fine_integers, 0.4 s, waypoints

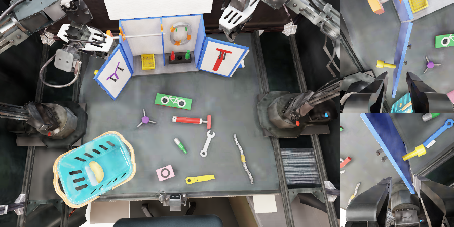R 215 -209 275, -6 -6 -100, 72 -70 0, 27. L 159 224 273, -2 0 -100, -36 -93 1, 27. Camera -182 14 814, 25 -1 -97, -5 -100 -1
21475,-20946,27525,28584,12096,-1201,2677,15899,22378,27346,30851,-5761,-378,2655

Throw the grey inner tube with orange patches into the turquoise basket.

21238,-20262,29116,27494,12570,343,2772,19128,23487,29621,31172,-3614,-200,3252
